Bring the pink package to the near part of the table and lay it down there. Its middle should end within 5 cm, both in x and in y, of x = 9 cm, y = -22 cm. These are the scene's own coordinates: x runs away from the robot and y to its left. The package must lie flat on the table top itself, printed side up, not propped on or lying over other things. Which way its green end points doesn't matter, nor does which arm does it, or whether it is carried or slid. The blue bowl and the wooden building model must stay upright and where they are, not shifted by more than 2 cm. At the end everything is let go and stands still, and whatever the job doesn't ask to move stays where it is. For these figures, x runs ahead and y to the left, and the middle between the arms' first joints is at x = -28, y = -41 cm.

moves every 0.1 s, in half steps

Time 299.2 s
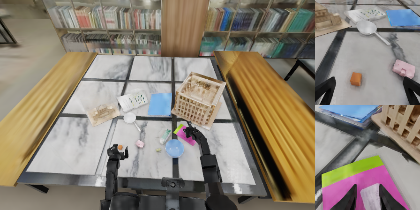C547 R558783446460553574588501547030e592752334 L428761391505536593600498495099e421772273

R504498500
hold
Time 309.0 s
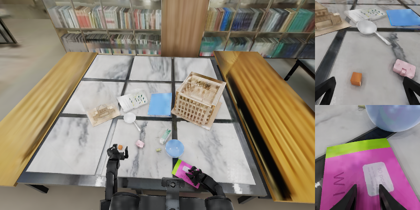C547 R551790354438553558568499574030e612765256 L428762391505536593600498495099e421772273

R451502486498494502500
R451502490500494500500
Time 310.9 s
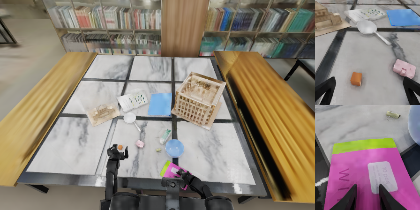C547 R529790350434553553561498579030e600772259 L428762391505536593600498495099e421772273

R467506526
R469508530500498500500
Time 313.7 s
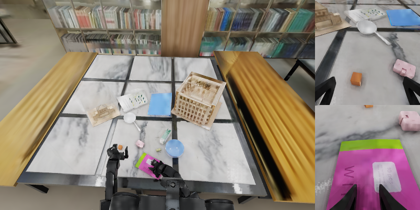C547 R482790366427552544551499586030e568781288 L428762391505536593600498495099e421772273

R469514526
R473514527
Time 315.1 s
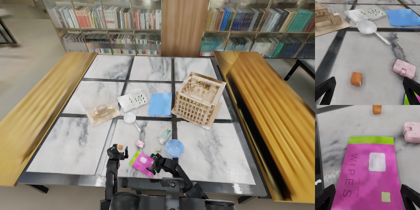C547 R483777367426558532542503591094e574776303 L428762391505536593600498495099e421772273

R538386530516500505511
R517422521512500505500
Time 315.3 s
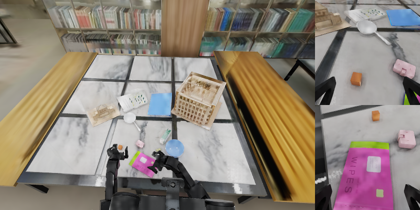C547 R485770367424557532540502591099e575775305 L428762391505536593600498495099e421772273

R513450525512504503500
R511470523508504504500
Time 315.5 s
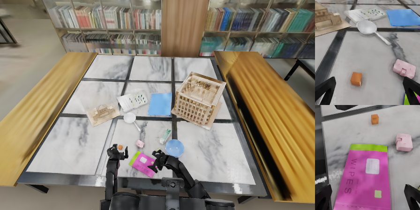C547 R485769367424557533540501591099e575775306 L428762391505536593600498495099e421772273

R511470521508504504500
R511472521508504502500
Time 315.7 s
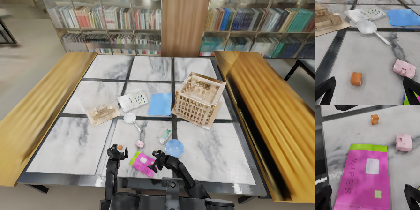C547 R485768367424556533541501591099e575775306 L428762391505536593600498495099e421772273

R511472521508502504500
R509476518506502502500
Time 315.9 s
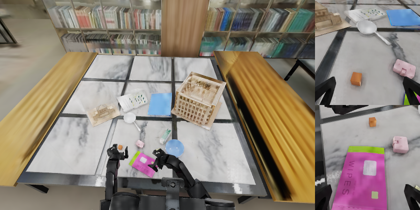C547 R486766369424555535541500591099e576775307 L428762391505536593600498495099e421772273

R507486512
R500492502
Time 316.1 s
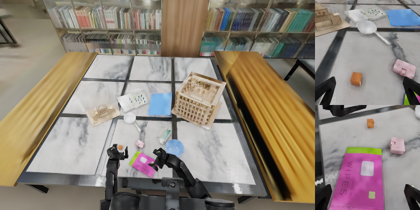C547 R487765370424555536542499591099e576774307 L428762391505536593600498495099e421772273

R500496502
hold
hold
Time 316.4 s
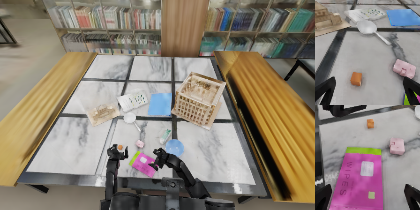C547 R487765370424555536542498591099e576774307 L428762391505536593600498495099e421772273

hold
hold
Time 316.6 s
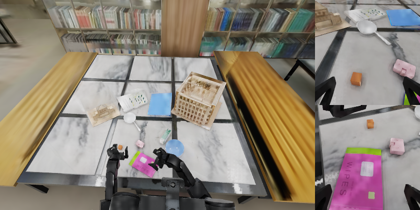C547 R487765370424555536542499591099e576774307 L428762391505536593600498495099e421772273

hold
hold
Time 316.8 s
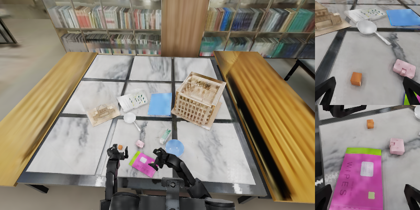C547 R487765370424555536542499591099e576774308 L428762391505536593600498495099e421772273

hold
hold
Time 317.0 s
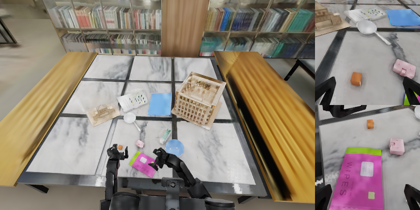C547 R487765370424555536542499591099e576774308 L428762391505536593600498495099e421772273

hold
hold
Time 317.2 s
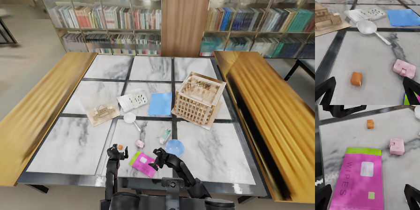C547 R487765370424555536542499591099e576774308 L428762391505536593600498495099e421772273

hold
hold
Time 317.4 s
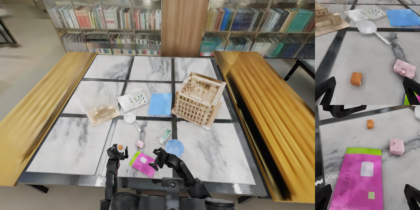C547 R487765370424555536542499591099e576774308 L428762391505536593600498495099e421772273

hold
hold
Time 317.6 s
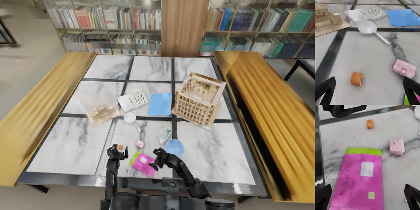C547 R487765370424555536542499591099e576774308 L428762391505536593600498495099e421772273

done
